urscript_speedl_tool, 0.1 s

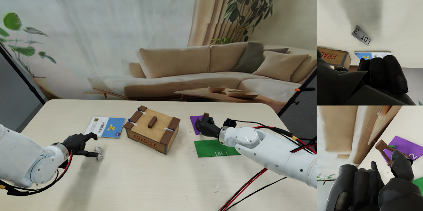R 246 592 492, 26 54 80, 95 2 -32, 55, tips -20 -119 200, -17 -185 197, -20 -127 109, -5 -129 101, 11 -125 93. L -325 625 343, 57 81 10, -40 17 90, 88, tips -59 78 190, -52 181 194, -33 122 110, -15 126 104, -3 128 97. Camera 704, -1 70 72, 100 1 0

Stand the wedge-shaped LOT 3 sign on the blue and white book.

speedl(in_tool([0.000, 0.000, 0.000, 0.00, 0.00, 0.00]), a=5) # right
rq_move(100) # right
set_thumb([0.000, 0.000, 0.000]) # right
set_index([0.000, 0.000, 0.000]) # right
set_middle([0.000, 0.000, 0.000]) # right
set_ring([0.000, 0.000, 0.000]) # right
set_little([0.000, 0.000, 0.000]) # right
speedl(in_tool([0.060, 0.032, -0.005, -0.14, 0.34, 0.34]), a=5) # left
rq_move(10) # left
set_thumb([0.000, 0.000, 0.000]) # left
set_index([0.000, 0.000, 0.000]) # left
set_middle([0.000, 0.000, 0.000]) # left
set_ring([0.000, 0.000, 0.000]) # left
set_little([0.000, 0.000, 0.000]) # left
